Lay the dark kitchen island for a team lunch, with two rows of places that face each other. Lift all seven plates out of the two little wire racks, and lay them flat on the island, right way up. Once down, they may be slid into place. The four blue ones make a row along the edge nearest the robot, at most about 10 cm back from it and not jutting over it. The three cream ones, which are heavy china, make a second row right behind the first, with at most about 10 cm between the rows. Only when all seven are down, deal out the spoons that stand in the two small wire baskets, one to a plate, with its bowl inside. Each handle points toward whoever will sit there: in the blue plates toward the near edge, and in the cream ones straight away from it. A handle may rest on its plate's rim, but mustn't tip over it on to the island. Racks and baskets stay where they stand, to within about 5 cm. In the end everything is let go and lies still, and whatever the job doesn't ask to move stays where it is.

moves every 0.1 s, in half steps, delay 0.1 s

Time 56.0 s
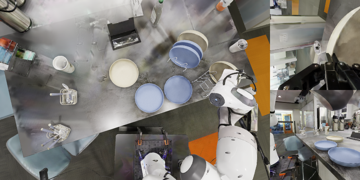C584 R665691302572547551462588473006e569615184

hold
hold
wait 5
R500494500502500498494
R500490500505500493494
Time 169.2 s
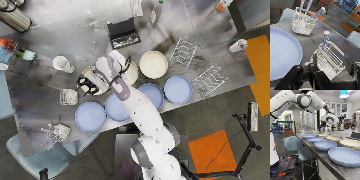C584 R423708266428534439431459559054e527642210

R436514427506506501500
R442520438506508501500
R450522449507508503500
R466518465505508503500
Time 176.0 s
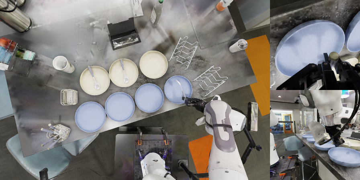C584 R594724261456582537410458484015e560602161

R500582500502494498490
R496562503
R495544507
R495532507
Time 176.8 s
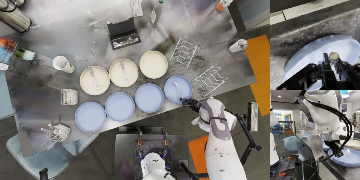C584 R595736260456582538410460483015e563605169

R497516507
R497516507
R497514507
R501510506
R505504503
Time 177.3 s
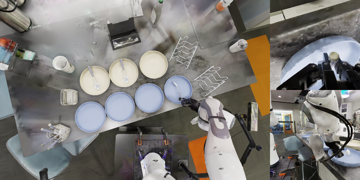C584 R594738261456582537410460481015e564606170

R504500501
hold
hold
R498498498
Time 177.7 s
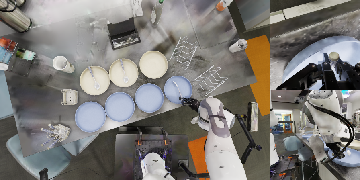C584 R595739261456582537410460481015e564606171

R496498499
R496498499
R498498498
R498498498
R498498498
R498498498
R498498498500500500516
R498496498500500500516
R501490496500500500516
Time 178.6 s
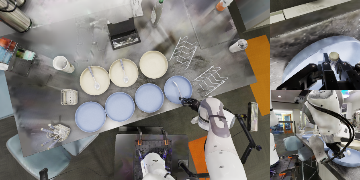C584 R595739261456582537410460481019e564606171

R503482493500500500507
R512456486
R521428479
R503414467491496505500
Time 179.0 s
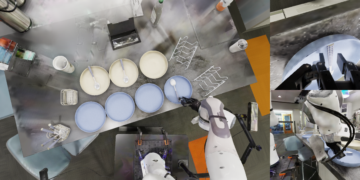C584 R595737262457582538410461481030e564606170

R483408456481492509500
R425420449466494515500
R376436446455498521500
R340454446447504522523
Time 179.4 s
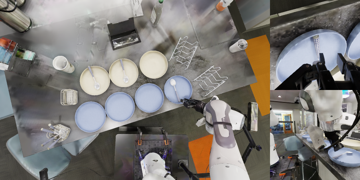C584 R591725257451582530413454482030e561603163

R320468445442508521523
R311478442440514519520
R315482439440518517511
R318484437440520517500
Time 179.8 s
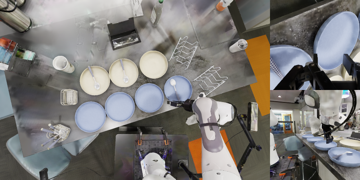C584 R565720253441580511420440499053e556601159

R322484436440520515500
R323486440439522513500
R320484447439526513500
R318486449439528513500
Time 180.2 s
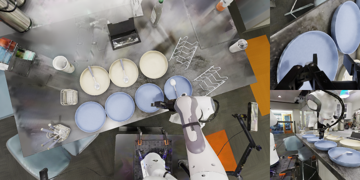C584 R537719247434575494426437524054e552600157

R319486451439528513500
R320488450437528514500
R321490452437526514500
R321494456435526512500
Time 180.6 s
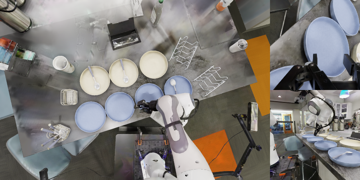C584 R509717242427566483436442550054e548600158

R322498458435524512500
R322502460433524510500
R320502463433524510500
R321500469433522510500
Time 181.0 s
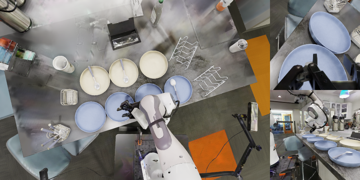C584 R482716236420554475447456573054e544601162

R320500473433522510500
R320502477432520508500
R321506479432520508500
R319508481432520506500
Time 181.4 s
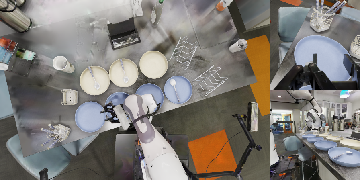C584 R454714230413539469459477588054e539604169

R317512481434520506500
R317514483436518506500
R317516483436518504500
R332518485440516503500
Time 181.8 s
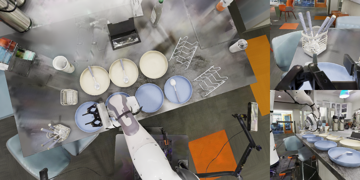C584 R427712226408523468468503595054e532609178

R346518487446514502500
R383520491458510500500
R413520497467508497500e470540541
R448518504477506495500
